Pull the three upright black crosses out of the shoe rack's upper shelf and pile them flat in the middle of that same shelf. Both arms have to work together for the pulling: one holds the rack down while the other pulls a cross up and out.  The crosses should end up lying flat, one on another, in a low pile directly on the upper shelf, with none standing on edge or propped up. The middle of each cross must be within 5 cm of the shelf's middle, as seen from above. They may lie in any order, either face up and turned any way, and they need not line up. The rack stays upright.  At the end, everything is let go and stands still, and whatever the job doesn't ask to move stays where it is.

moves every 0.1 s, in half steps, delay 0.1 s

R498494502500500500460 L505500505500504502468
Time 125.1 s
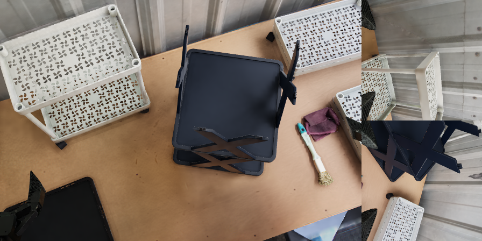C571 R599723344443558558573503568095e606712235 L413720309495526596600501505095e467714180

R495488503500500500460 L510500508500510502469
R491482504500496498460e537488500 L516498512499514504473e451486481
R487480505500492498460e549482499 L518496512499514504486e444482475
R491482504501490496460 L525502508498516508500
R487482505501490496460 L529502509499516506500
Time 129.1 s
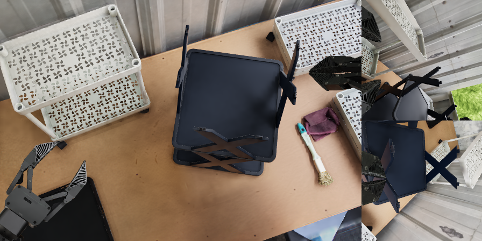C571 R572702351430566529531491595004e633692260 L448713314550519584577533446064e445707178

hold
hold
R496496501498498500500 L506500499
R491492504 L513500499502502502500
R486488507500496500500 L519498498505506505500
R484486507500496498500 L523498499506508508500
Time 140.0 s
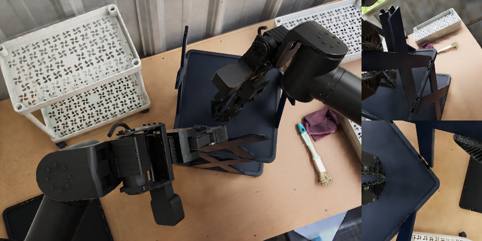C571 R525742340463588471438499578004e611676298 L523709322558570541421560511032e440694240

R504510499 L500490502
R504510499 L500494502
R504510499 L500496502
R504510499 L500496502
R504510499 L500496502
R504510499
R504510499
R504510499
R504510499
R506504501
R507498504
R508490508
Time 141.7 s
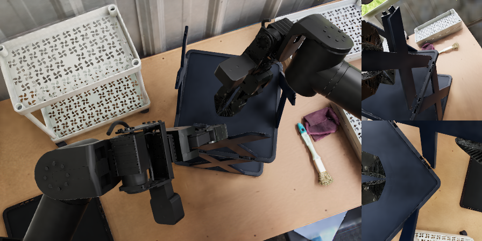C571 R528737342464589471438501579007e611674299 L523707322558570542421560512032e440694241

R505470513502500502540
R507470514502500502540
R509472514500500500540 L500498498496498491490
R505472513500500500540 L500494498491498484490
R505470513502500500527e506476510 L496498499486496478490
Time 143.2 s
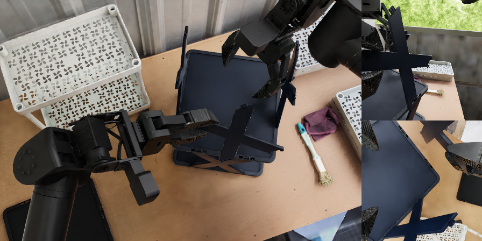C571 R535718350463589474438497579091e615662302 L522706325587541528465590475032e441698236

R512474511507500504500 L502522509471494473490
R511472513507498504500 L503522507471494473490
R513474513508498502500 L503524507469494475490e506502501
R512474511510500502500 L505524507468494476490e504502501
R514474511509500504500e522478493 L503526507468494478490
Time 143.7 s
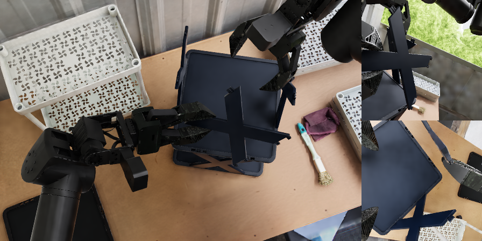C571 R538713353461590478438492578091e618660301 L522709328593526524488587453032e444699236

R516476512509498504500e524478493 L502524509468494478490
R520478513512498503500 L505526505468494478490
R518476510511498505500 L505526505466494480490
R518476510511498505500 L505526505465494482490
R518480510513498507500 L507524506465492484490
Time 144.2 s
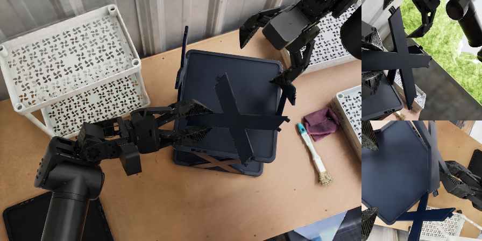C571 R542707356458590486437483576091e624656299 L522714331596514525509569428032e447701236

R519482508513498507500 L507524504465492484490
R523484507513498507500 L508524502464492486490e491504484
R523484507514496509500 L507524504464490488490e487502483
R525488506516496510500 L505526503465490492490
R527490506518496512500 L505522503464488494490
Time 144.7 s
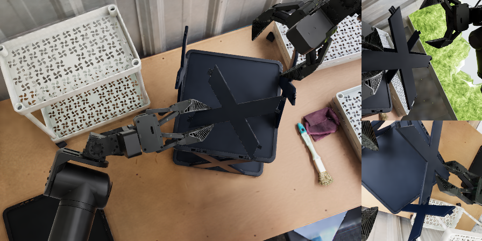C571 R547702358452588496437469571091e632653294 L523719334595510530524540412032e447703232

R530494503518494512500 L504524501466486496490
R533498501517494514500 L504522501467484499490
R531502499519494517500 L503522503467480501490
R533506499519494517500 L503520503469478503490
R533512497519494517500 L505520503472476506490
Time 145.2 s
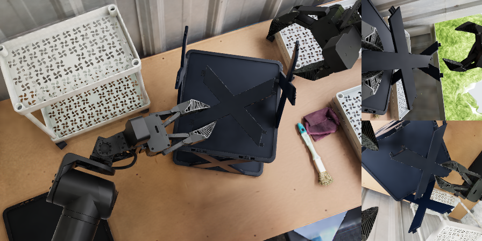C571 R553700359440580507439449560091e641651285 L523725337589519541540511409032e445705227

R533514497519494517500 L505520503474476508490
R532520495517494516500 L508518502477474511490
R530522492516494518500 L508518502481470512490
R528526492516494518500 L514518501485470513490
R528526492514494518500 L518520500487470513490
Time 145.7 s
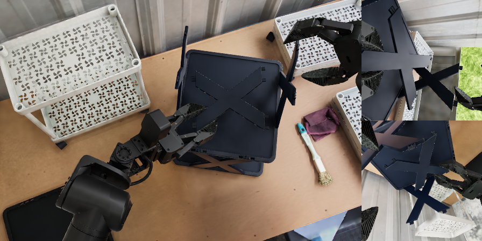C571 R559702358426565516446428545091e646648278 L523731339573538557562497422032e446707223

R525528491513494517500 L518520502491472514490
R523528491513494517500 L520522500493472513490
R521528490512494519500 L519522498496480509490
R518526492512494519500 L519522496497488505490
R514528491512496519500 L508522500499494504490
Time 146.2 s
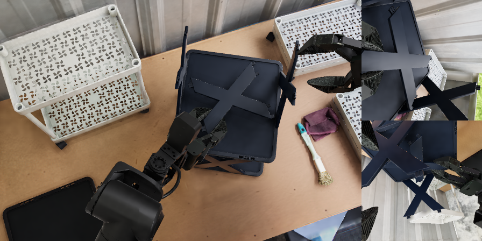C571 R564707356415549519458415531091e647650277 L526736341553549569579500439032e455710223

R512526490512496519500 L508520500e491496504
R511526488511494517500 L504518501e484494507
R510524492511494517500 L497514503
R503514495506496512500 L500508502
R501514496506498512500 L500508500
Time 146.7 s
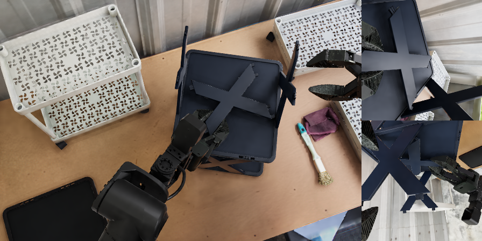C571 R568712354408534520470407520091e645655278 L527740341552550569580500440032e455710223

R503512495509498514500 L500506498
R504518493506496512500 L500506498
R503516495506496510500e487530503 L500506500500500500527e485492505
R500512498508498512500 L500508500500500500527e482492506
R501514496505498513500 L496506501502500502524
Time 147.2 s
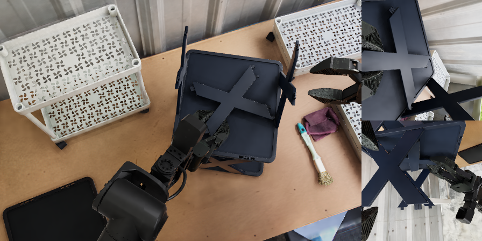C571 R569715353405523519479403512091e643660280 L527741342552550569580499440039e454710224

R501514494502498509500 L498506498500500502511
R498508498504498509500 L500504498
R500508498504498509500
R498510498505498507500
R498508498505498507500 Le487494503
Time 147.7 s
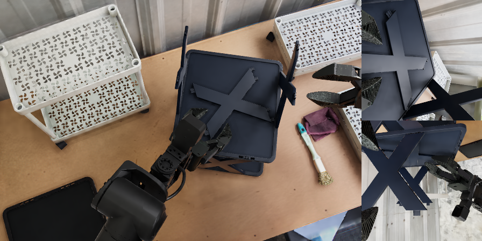C571 R570718352403515518487401508091e640665281 L527741342552550570580500440057e453709224

R498508498505498507500 L500504498e485492505
R498510498505500507500 L496504501
R498508498505500507500
R499512494503498507500 L500504500
R499510496502498509500 L500508498
